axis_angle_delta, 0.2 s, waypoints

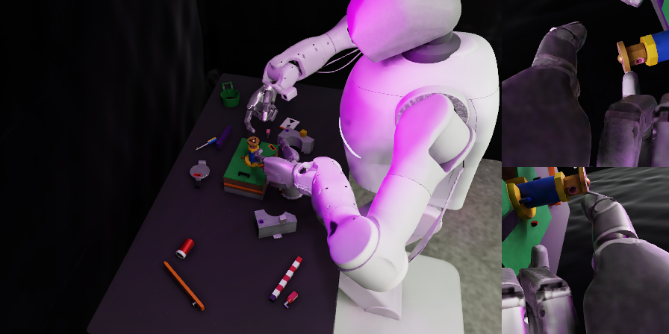R 424 -99 138, -29 94 -16, -54 -3 84, 53, tips -55 -62 202, -52 -125 202, -28 -77 98, -6 -78 91, 12 -85 82. L 361 37 173, 30 -92 -24, 79 38 -48, 53, tips -53 66 198, -51 129 199, -26 79 99, -6 81 93, 13 87 83. Camera 227 890 994, 16 -67 -72, -97 -22 0

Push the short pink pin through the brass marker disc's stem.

right position: 0.1 -0.1 -0.3; rotation: -0.83 -0.55 -0.05 1.0; gripper: 5.5; thumb: 0.0 0.0 0.0; index: 0.0 0.1 0.0
left position: 0.0 0.0 0.0; gripper: 5.5; thumb: 0.0 0.1 0.0; index: 0.0 -0.1 0.0
